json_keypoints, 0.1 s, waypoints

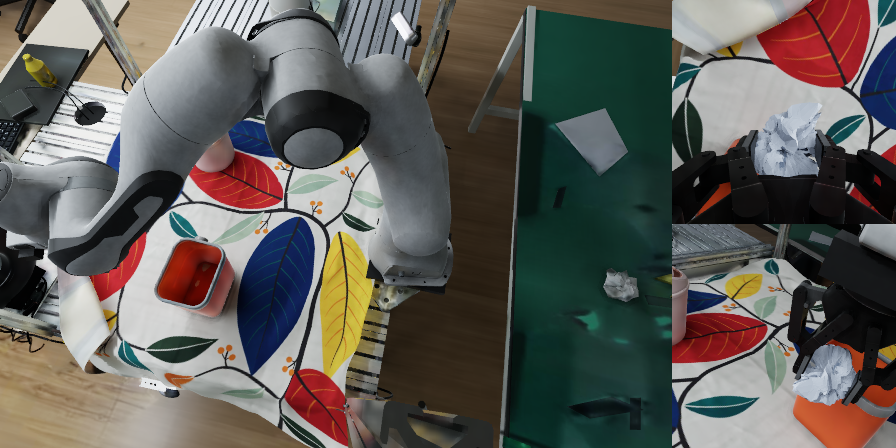R 608 212 220, 5 -7 -100, 37 -92 9, 48. Camera 69 386 998, 10 -41 -91, -97 -23 0
{"arm": {"points": [601.8, 220.7, 339.9, 595.6, 243.5, 217.4, 620.8, 180.8, 223.2]}}

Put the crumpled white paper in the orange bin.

{"arm": {"points": [535.7, 223.2, 334.1, 541.1, 224.3, 213.4, 546.5, 197.5, 216.6]}}
